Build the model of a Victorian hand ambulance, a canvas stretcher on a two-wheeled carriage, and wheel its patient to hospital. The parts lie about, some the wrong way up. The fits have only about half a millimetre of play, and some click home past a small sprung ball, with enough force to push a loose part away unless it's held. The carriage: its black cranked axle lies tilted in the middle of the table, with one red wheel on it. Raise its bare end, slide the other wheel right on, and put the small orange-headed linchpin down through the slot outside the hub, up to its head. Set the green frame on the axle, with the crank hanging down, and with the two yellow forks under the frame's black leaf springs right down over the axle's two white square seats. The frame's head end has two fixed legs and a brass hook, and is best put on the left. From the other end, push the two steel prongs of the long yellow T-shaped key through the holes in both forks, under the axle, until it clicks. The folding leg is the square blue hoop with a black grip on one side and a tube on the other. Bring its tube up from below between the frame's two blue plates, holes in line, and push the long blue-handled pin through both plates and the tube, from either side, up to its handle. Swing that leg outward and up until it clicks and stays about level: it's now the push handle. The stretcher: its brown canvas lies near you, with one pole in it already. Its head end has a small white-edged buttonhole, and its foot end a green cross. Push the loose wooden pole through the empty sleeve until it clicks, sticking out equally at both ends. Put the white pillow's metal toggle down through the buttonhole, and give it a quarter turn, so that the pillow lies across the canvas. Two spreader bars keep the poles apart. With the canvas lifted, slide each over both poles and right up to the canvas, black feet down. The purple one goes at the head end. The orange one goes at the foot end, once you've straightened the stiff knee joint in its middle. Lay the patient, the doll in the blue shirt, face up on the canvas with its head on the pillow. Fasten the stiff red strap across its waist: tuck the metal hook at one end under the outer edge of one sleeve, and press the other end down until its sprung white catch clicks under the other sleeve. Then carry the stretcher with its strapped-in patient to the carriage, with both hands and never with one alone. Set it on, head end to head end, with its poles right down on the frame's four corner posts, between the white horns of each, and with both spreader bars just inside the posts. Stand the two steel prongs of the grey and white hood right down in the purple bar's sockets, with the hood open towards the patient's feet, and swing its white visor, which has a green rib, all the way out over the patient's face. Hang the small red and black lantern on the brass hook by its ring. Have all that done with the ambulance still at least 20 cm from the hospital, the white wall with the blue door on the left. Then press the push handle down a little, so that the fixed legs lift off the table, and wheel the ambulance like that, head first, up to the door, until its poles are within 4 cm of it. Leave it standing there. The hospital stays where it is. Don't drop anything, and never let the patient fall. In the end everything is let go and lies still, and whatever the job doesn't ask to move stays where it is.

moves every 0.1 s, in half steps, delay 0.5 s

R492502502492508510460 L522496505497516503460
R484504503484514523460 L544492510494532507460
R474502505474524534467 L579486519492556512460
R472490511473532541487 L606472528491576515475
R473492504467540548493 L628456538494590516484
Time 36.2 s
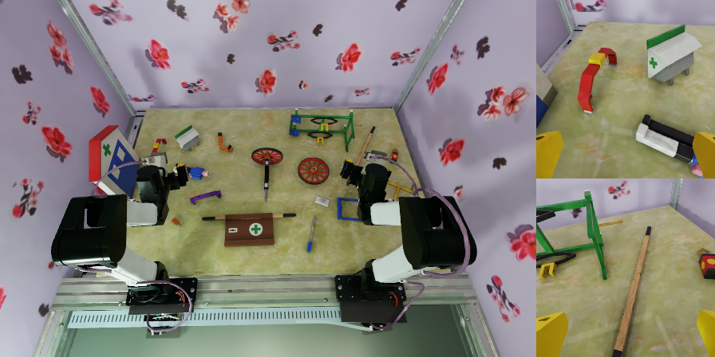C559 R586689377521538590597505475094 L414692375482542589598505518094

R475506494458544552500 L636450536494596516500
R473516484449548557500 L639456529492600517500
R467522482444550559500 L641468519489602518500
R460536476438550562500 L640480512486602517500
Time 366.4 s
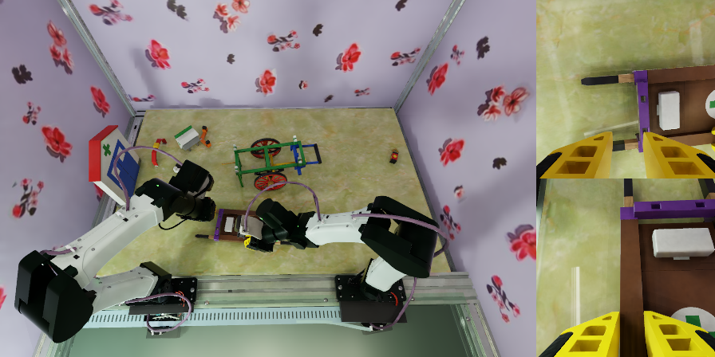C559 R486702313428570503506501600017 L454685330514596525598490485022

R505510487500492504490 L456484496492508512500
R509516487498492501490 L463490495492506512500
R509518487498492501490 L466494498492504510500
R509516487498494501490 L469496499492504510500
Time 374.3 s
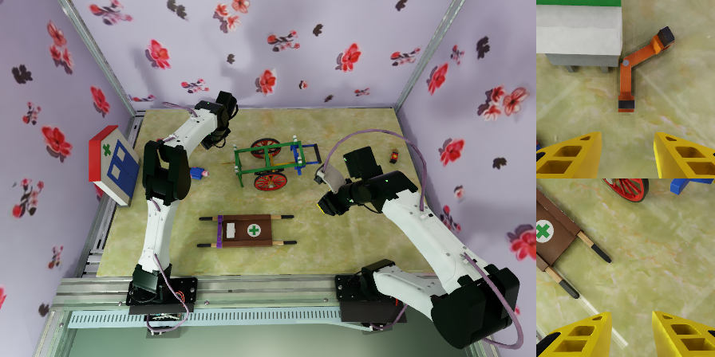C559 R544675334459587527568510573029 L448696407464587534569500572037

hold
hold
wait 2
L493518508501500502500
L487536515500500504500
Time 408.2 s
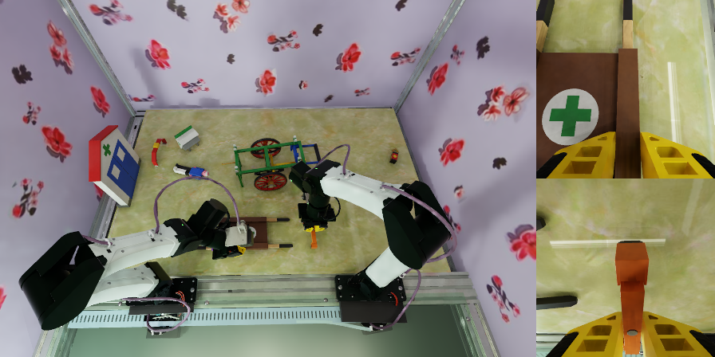C559 R538698320501597476600500504011 L484705307564577502505498400017

R473500508 L533456514509504481490
R478502510 L534458513509504481490
R484502509 L534458515509504481490
R486502509 L532460516509504481490
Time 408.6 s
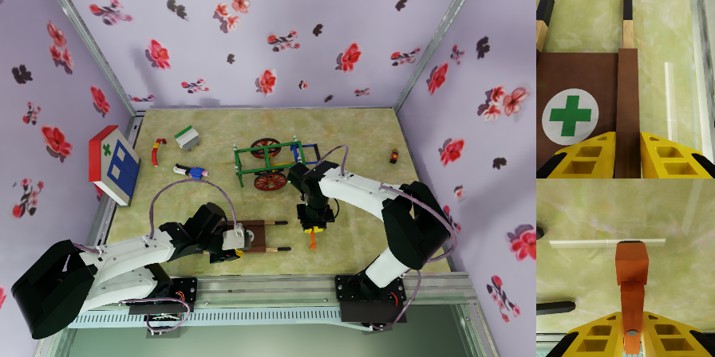C559 R537698319501597477600500505011 L483704305564577501506497400017

R486502509 L531462519510504482490
R486502509 L526466519510502484490
R489502505 L521474517508502490490
R494500501 L511484510506500493490
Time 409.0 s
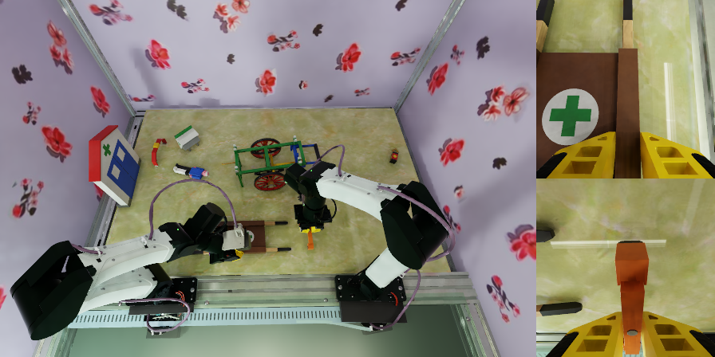C559 R535698319501597477600500505011 L484704305565576501505496400017

L504494505
hold
L497504499
L497504499
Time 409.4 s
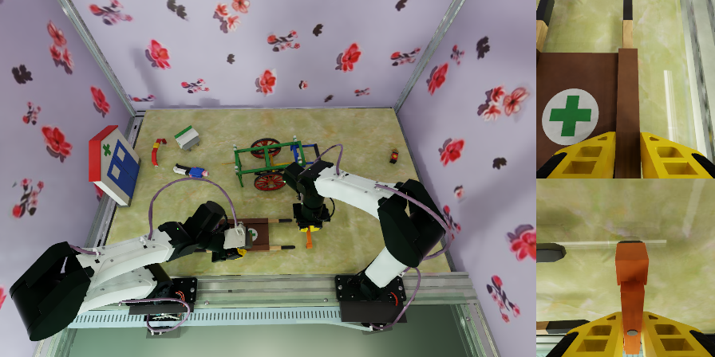C559 R534698320501597477600500504011 L487700307570572502504500400017

L497504499
L497504499
L497504499
L497504499
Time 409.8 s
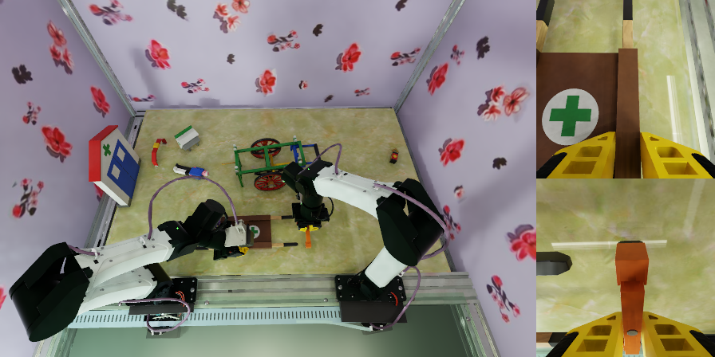C559 R534698320501597477600500504011 L488699307571571503504500400017

L497504499
L497504499
L497504499
R494500501 L497504499
R487500501497500499490 L497504499
R483500501 L497504499
R484500499496500502490 L497504499
R487500495 L497504499
R488500497
R492500497
L499504498
L499504498
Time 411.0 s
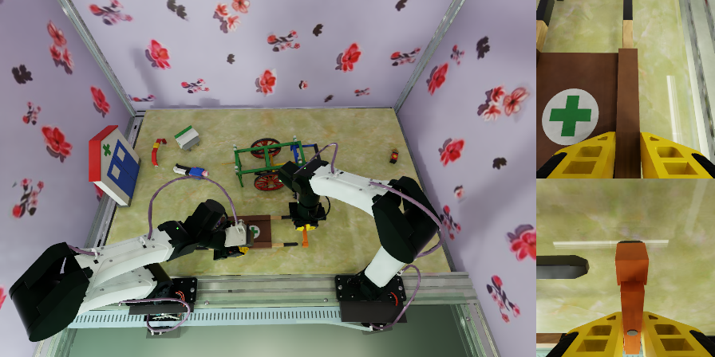C559 R531698321500597476600501505011 L488699307571571503504500400017

hold
hold
hold
hold
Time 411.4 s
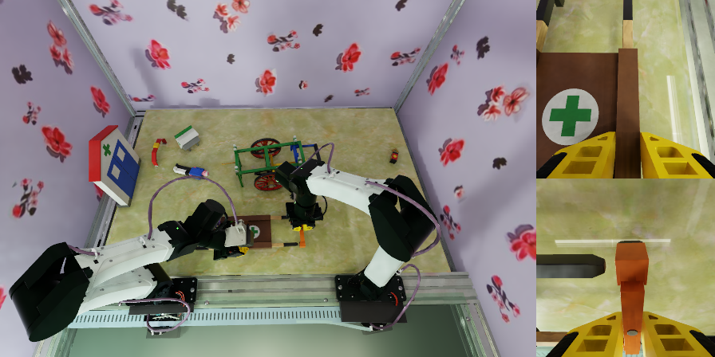C559 R529699321500597476600502505011 L488699307571571503504500400017

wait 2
R497500499
R493500499
R488500499
R487500500
R488498499
R488498499
R490498498
R490500498
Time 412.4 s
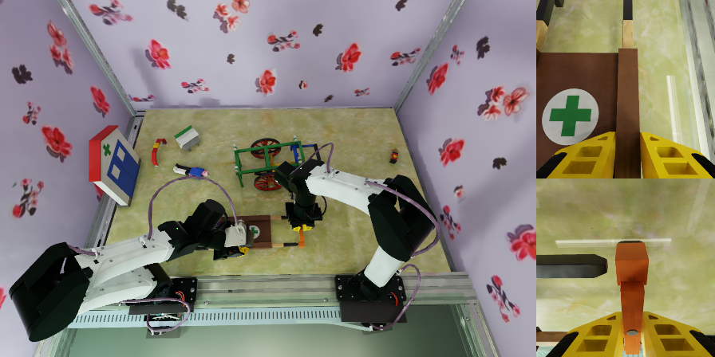C559 R528699321500597476600501504011 L488699307571571503504500400017

R490500498
R490500498
R488498499
R488498499
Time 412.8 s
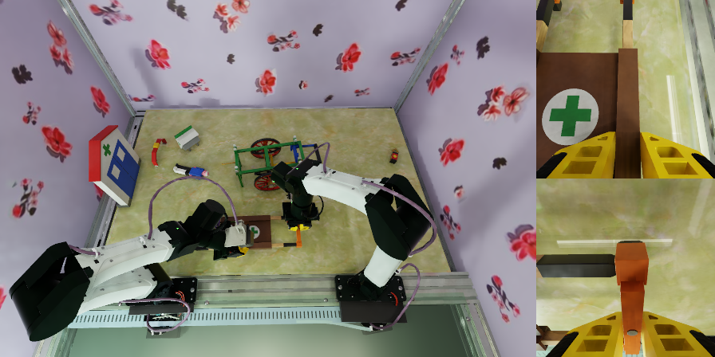C559 R526698321499597476600502505011 L488699307570571503504500400017

R492500497
hold
hold
hold
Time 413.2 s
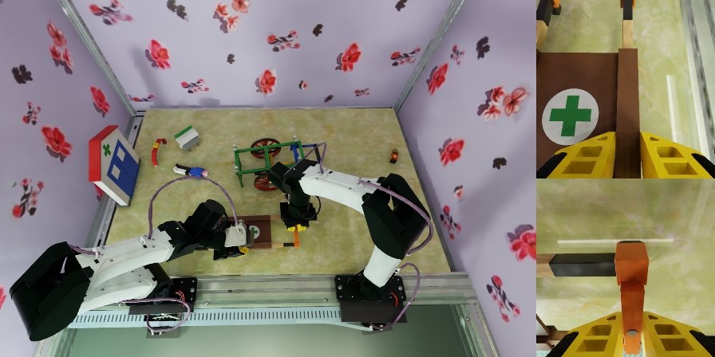C559 R524698321499597476600502505011 L488699307570571503504500400017

hold
R497500499
R493500499
R488500499
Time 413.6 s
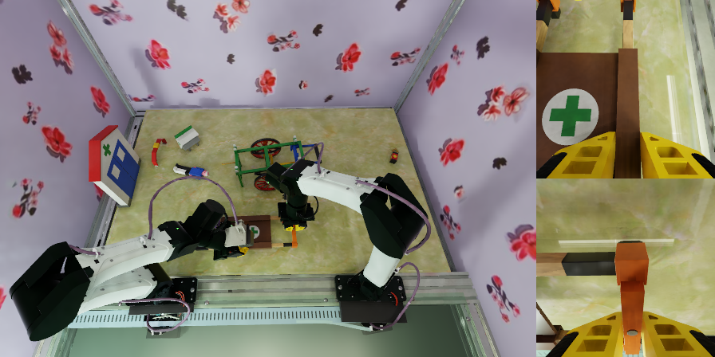C559 R523698321499597476600502504011 L488699307570571503504500400017

R486500498
R486500498
R486500498
R493500499
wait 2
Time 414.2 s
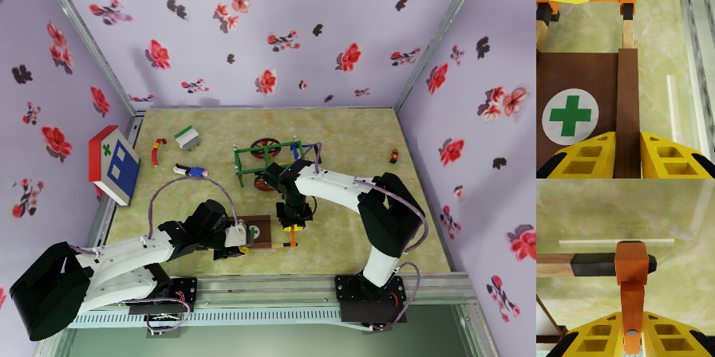C559 R521699321500597476600502505011 L488699307570571503504500400017

hold
R495504498497500503514
R488506497497500508500
R479506497497500508500
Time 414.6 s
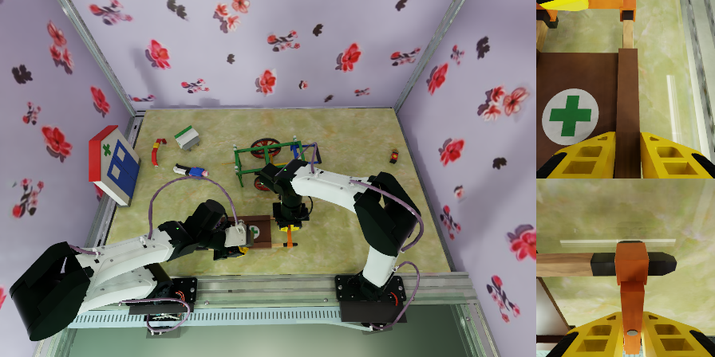C559 R519699321500597476600502505011 L488699307570571503504500400017

R469504499499500507491
R459504501501500506491
R453502504503500505494
R467500504503502505500
R471500504
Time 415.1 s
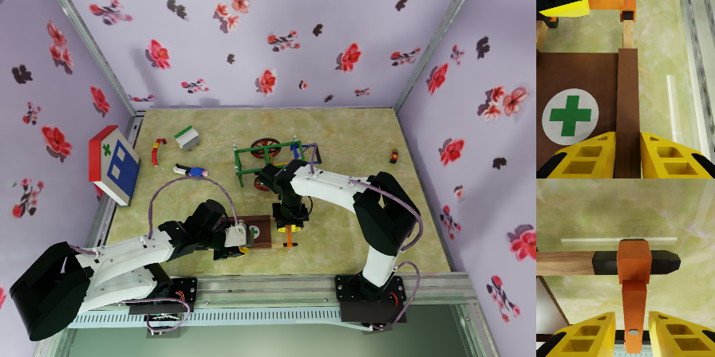C559 R518699320498596474600503504022 L487699307570571503504500400017

R474502505
R471502504
R478502504
R479502503
